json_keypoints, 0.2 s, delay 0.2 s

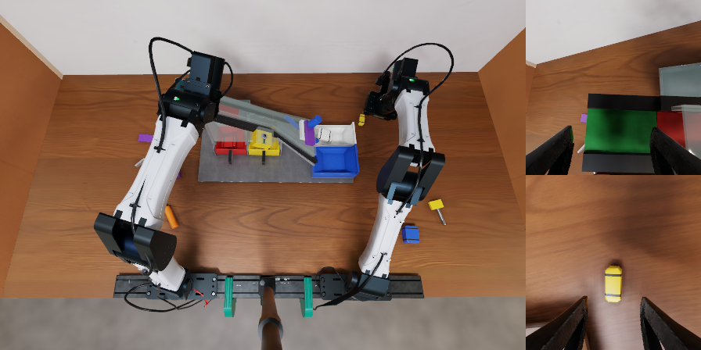R 557 -349 70, 33 7 -94, -23 -96 -15, 41. L 473 196 291, 65 35 -68, 0 -89 -45, 60. Camera 49 9 891, 32 1 -95, 0 -100 -1
{"right": {"points": [517.8, -357.5, 182.8, 564.3, -319.8, 74.4, 550.2, -378.8, 65.2]}, "left": {"points": [394.7, 154.1, 372.0, 472.8, 160.0, 272.7, 472.4, 231.1, 308.6]}}

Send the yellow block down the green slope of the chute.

{"right": {"points": [524.1, -354.7, 155.5, 569.3, -314.7, 47.2, 556.5, -374.9, 37.5]}, "left": {"points": [394.7, 154.1, 372.0, 472.7, 160.4, 272.9, 472.4, 230.7, 308.4]}}
